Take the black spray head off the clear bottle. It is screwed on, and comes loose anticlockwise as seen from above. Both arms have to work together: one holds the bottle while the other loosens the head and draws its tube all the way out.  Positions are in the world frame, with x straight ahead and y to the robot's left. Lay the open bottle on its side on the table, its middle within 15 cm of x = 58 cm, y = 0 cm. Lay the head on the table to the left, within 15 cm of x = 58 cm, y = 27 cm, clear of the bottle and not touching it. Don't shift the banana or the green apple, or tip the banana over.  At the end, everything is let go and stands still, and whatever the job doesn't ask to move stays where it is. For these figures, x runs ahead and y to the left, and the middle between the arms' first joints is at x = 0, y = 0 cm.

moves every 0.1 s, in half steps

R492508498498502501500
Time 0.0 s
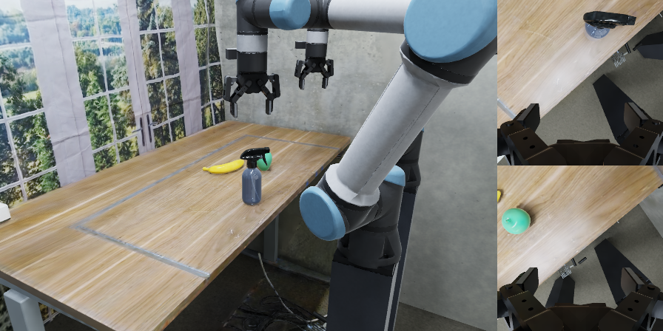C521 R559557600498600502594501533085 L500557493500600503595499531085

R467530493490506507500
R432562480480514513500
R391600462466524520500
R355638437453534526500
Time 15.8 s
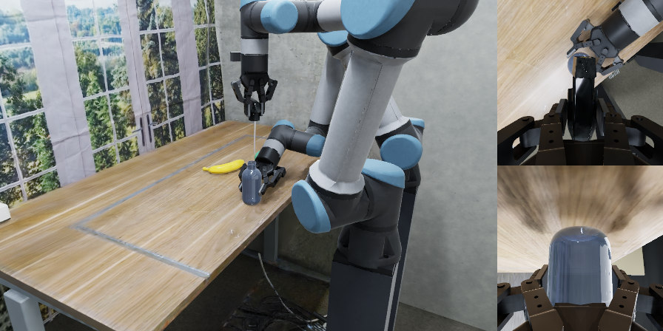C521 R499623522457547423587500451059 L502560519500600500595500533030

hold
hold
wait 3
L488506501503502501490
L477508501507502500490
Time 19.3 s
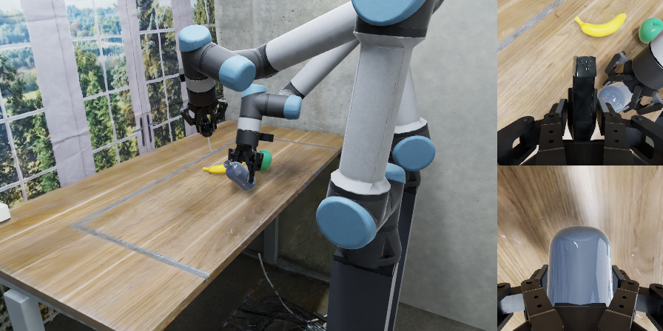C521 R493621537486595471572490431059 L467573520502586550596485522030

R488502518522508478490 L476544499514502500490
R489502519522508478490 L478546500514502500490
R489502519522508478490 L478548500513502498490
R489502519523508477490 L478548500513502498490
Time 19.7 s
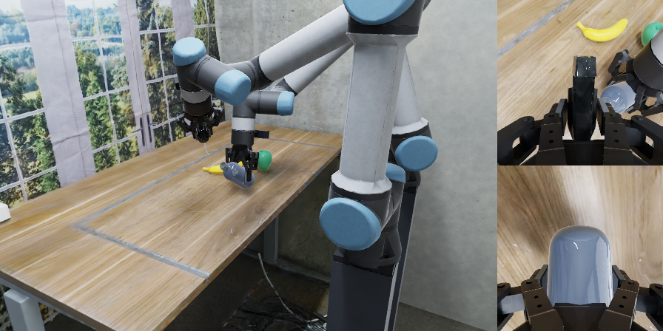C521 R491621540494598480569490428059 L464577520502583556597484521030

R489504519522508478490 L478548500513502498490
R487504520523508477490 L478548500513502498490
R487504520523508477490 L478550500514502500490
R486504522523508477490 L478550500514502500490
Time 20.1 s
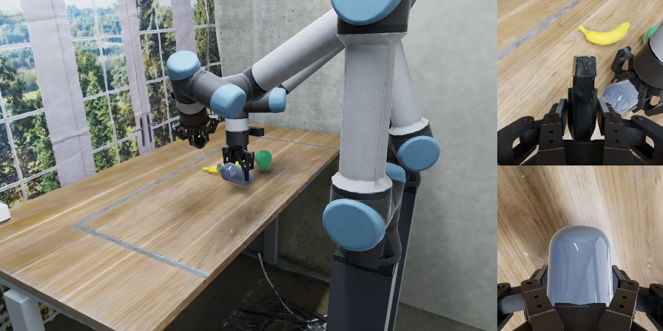C521 R490621543503599490565491425059 L461582520502580560597483519030

R487504520522508478490 L480548499514502500490
R487504523522508478490 L480548499513502498490
R487504523523510477490 L480548499515502497490
R486506526523510477490 L480550499515502497490
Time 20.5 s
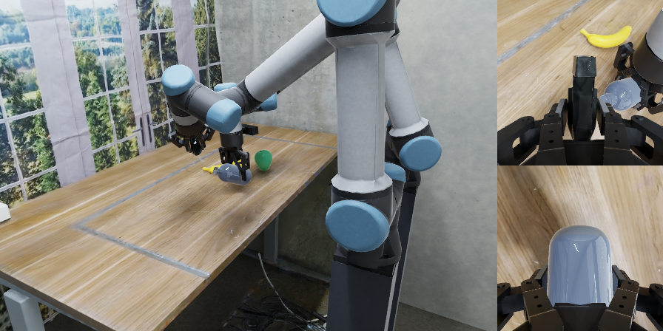C521 R489622546512599499562492422059 L458587520503576565597482517030

R485506524523508477490 L480548499513502498490
R486506526523508477490 L480550499514502500490
R484506527523508477490 L480550499514502500490
R484506527523508477490 L480550499514502500490
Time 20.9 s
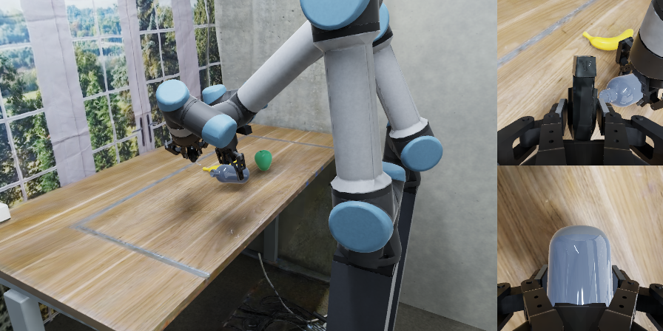C521 R487622549521597509558494419059 L456592520503571570597481515030

R484506527522508478490 L480548499513502498490
R485508524520508480490 L480548499515502497490
R485508524521508481490 L480548499515502497490
R486508522519508482490 L480548499516502499490
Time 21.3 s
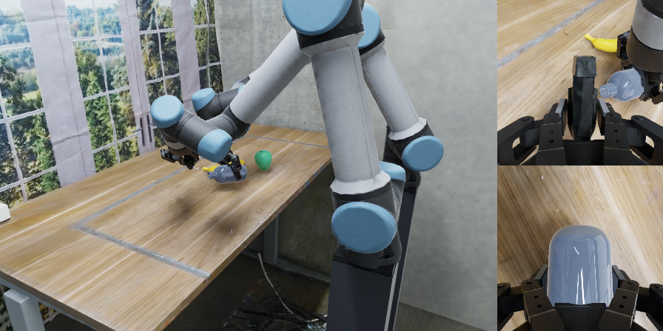C521 R486623553530594516555497417059 L453597520504567574597479513030

R487508520518506483490 L478546500514502500490
R488510518516506485490 L478546500514502500490
R488510515513504487490 L478546500514502500490
R490512514511504488490 L478548500514502500490
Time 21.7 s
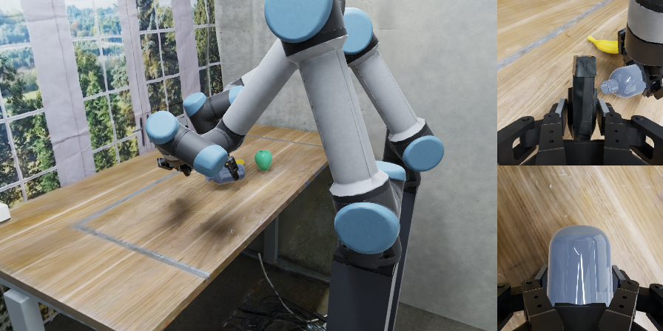C521 R484624555537590522553499415059 L451602520505562578597479511030

R491512511509504492490 L478546500514502500490
R494514509506502494490 L478546500514502500490
R494514506504502495490 L478546500514502500490
R495516503 L478546500513502498490
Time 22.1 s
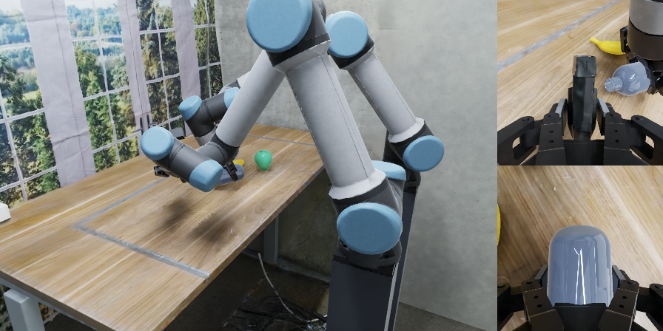C521 R484625557540589524552500415059 L448607520506557582597478509030

R497516502 L478546500513502498490
R497514502 L478546500513502498490
R497514502 L481548500512500499490
R497514502 L481548500512500499490
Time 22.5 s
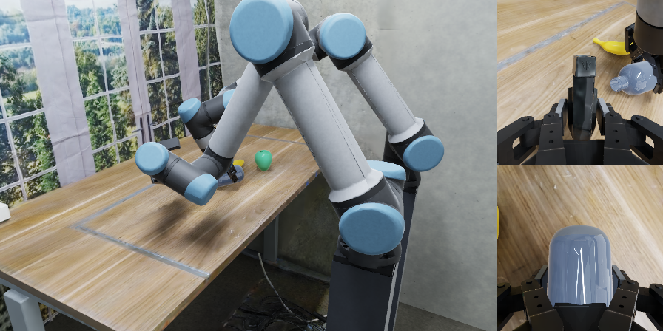C521 R483626557540588525552500414059 L445612520506553585597477507030

R497512502 L483548499510500501490
R496512501 L483548499509500499490
R496510501 L484548501507502500490
R496510501 L486550500506502498490
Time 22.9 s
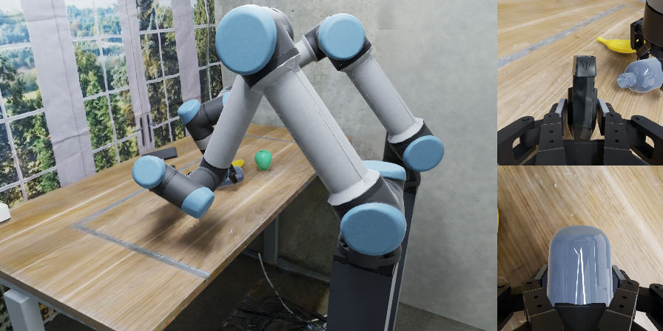C521 R483627557540588525552500414059 L443617520506550587597477506030

R497508502 L488544501
R497506502 L490544499
R497504502 L490546499504500499490
R497504499 L493538500
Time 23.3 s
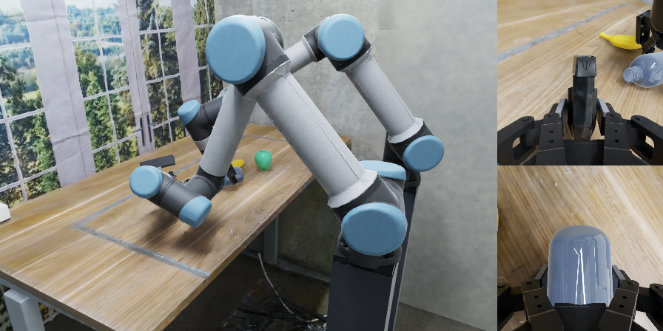C521 R483628557540588525552500414059 L442622520507548587597477505030

R497504499500500500526 L496534501
R497504499500500500526 L497530499
R500504500500500500526 L500524500
R500502500500500500526 L500520500
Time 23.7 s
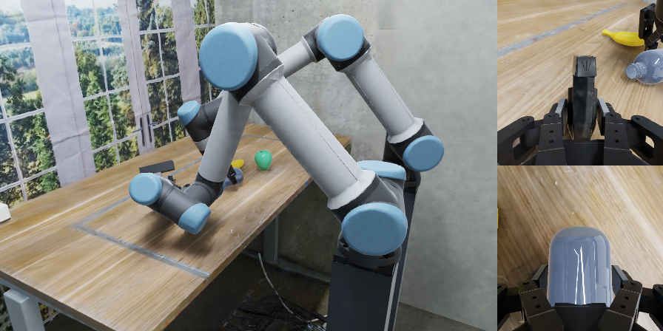C521 R483628557540588525552500414071 L441625520507547588597477505030

R495490496500500500522 L502516499
R491480494500500500507 L502512499
R490476492 L502510499
R489468491 L502508499499500498540
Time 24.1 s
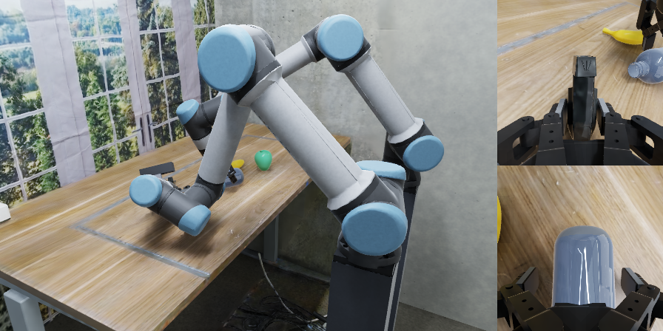C521 R482627557540588525552500414085 L441626520507547588597477505030

R488462489 L502506499499500498540
R485458488 L502504499499500498540
R488462489 L502504499499500498540
R488458489 L500504500500500500540
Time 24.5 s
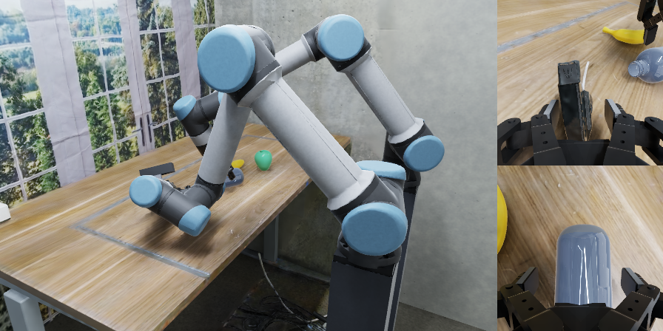C521 R480623556541588525552500414085 L441627520507547588597477505054

R489454491 L500502500500500500538
R489450491 L500502500500500500524
R489446491 L500500500500500500515
R492442491 L500498500500500500513
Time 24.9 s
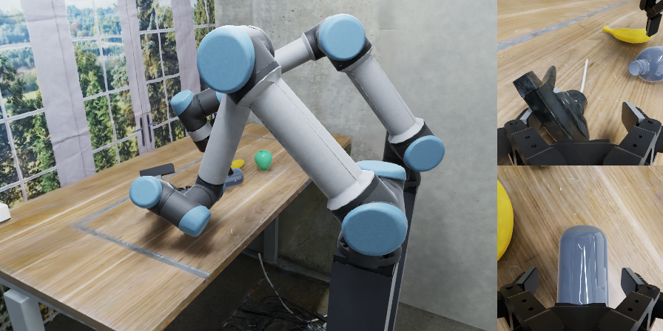C521 R479619556541588525552500414085 L441627520507547588597476505083

R492440491
R494440492
R494440492
R496444493
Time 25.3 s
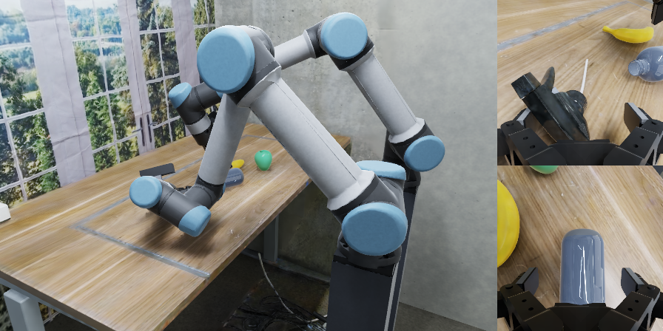C521 R478613555541588525552500414085 L441627520507547588597476505085

R496444493 L499498496
R496444493 L498498489
R496442493 L497498485
R496448493 L498496487
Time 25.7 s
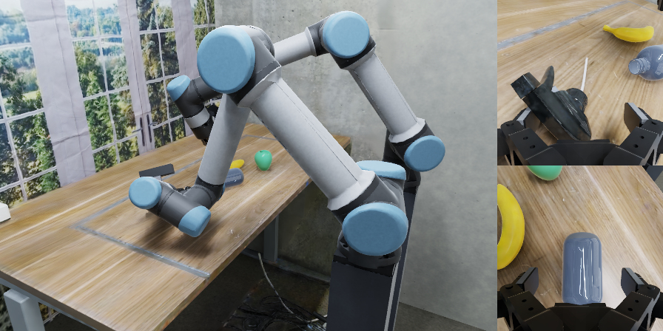C521 R477608555541588525552500414085 L441627519507547588597476505085

R496452493 L498494479
R498456494 L498494472
R498464494 L498494465
R499472496 L498494461
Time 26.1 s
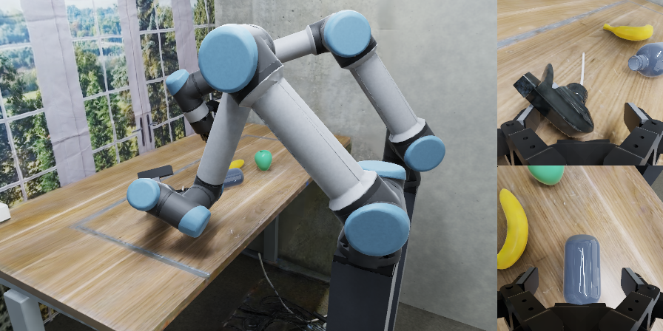C521 R477604554541588525552500414085 L441627516507547588597476505085

R499480496 L498488458
R502484496 L498482458
R502486496 L500482467
R502488496 L500474471
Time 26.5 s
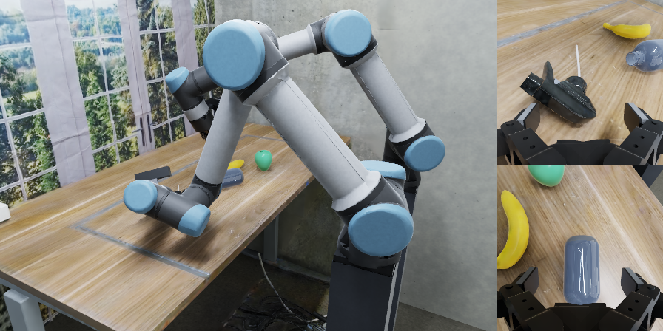C521 R477602554541588525552500414085 L440626511507547588597476505085

R501492497 L501466476
R501496497 L500460478
L501458480
L501456483
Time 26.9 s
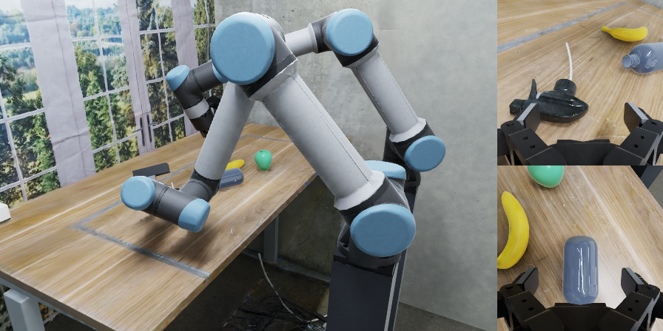C521 R477601554540588525552500414085 L440622508507547588597476505085

L501454483
L502454484
L500456486
L501460487
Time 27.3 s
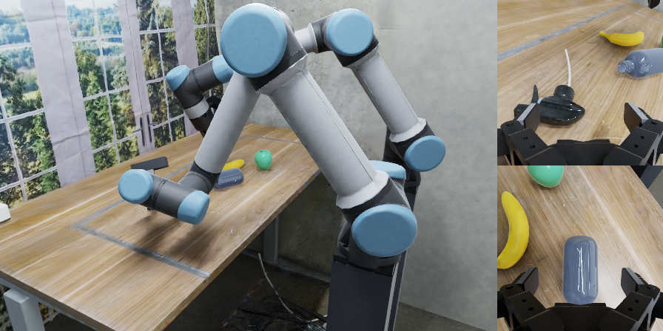C521 R477601554540588525552500414085 L440617506507547588597476505085

L501464487
L501466490
L501470490
L502472492
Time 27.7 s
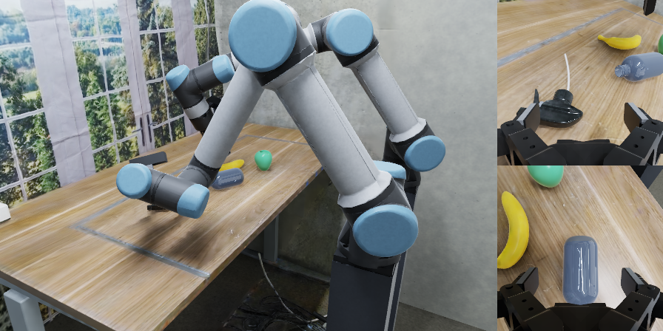C521 R477601554540588525552500414085 L440613505507547588597476505085

L502474492
L500476493
L501476494
L501478494
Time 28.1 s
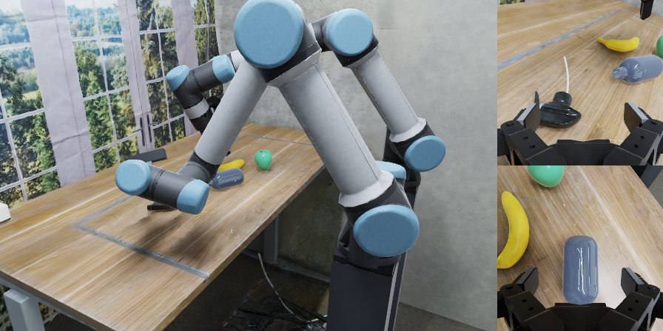C521 R477601554540588525552500414085 L440611504507547588597476505085

L499480496
L499482496
L499482496
L499484496
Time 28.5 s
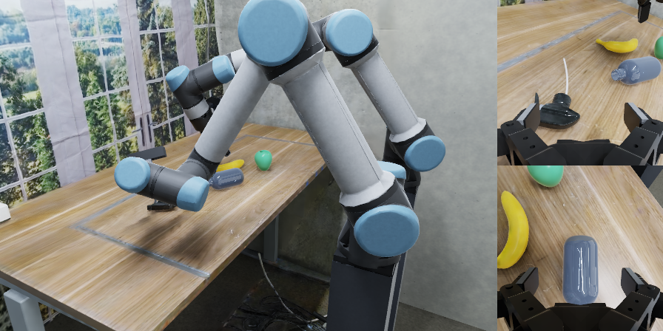C521 R477601554540588525552500414085 L440609503507548588597476505085

L501484497
L499486498
L499488498
L499488498
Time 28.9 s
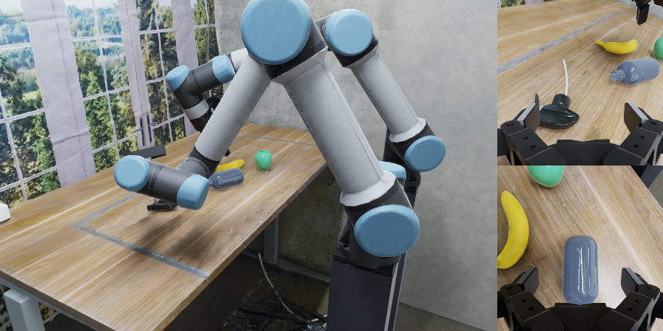C521 R477601554540588525552500414085 L440608503507548588597476505085

L499488498
L499486498
L499486498
L499486498
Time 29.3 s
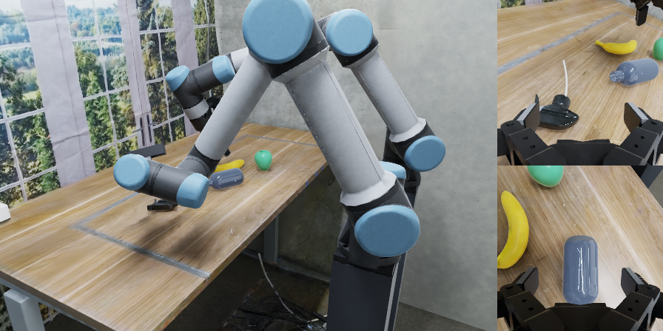C521 R477601554540588525552500414085 L440608503507548588597476505085

L499486498
L499486498
L499486498
L499488498
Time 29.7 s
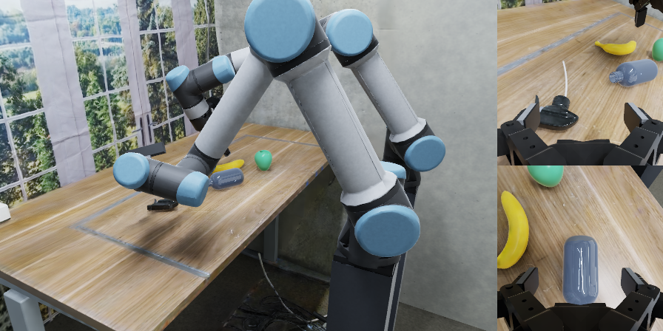C521 R477601554540588525552500414085 L440607503507548588597476505085

L499490498
L499490498
L498492501
L498494501
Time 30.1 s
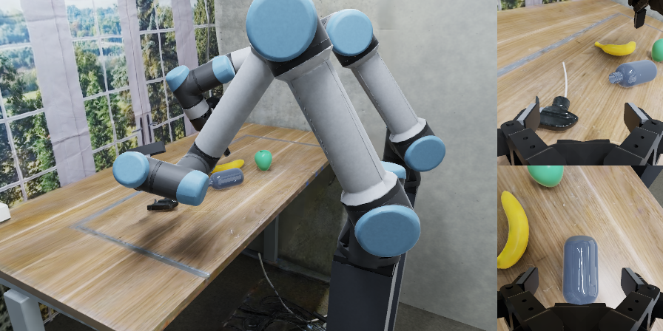C521 R477601554540588525552500414085 L440606502507547588597476505085

L498496501
hold
hold
hold
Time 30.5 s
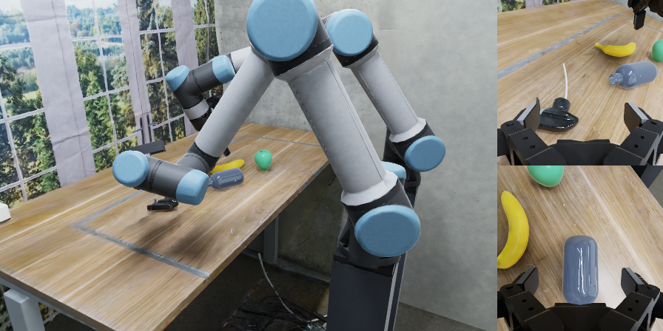C521 R477601554540588525552500414085 L440605502507547588597477505085

hold
hold
hold
hold
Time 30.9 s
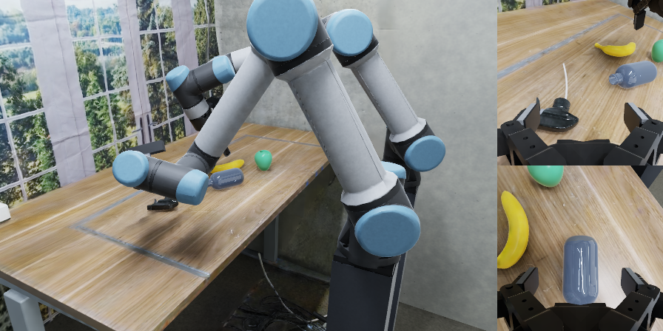C521 R477601554540588525552500414085 L440605502507547588597477505085

hold
hold
hold
hold
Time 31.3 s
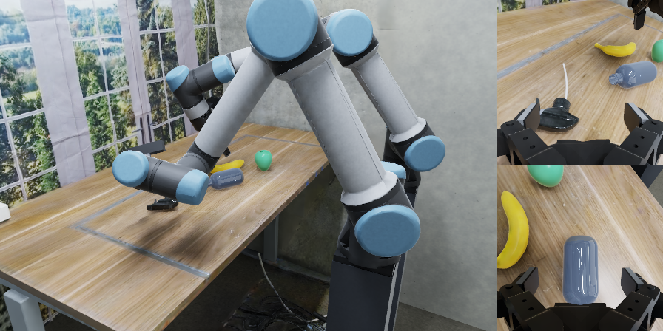C521 R477601554540588525552500414085 L440605502507547588597477505085

hold
hold
hold
hold
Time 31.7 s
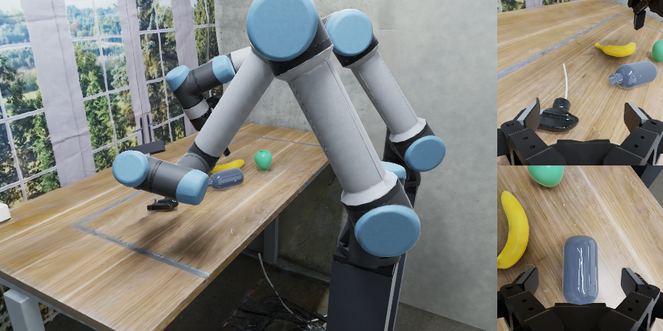C521 R477601554540588525552500414085 L440605502507547588597477505085

done
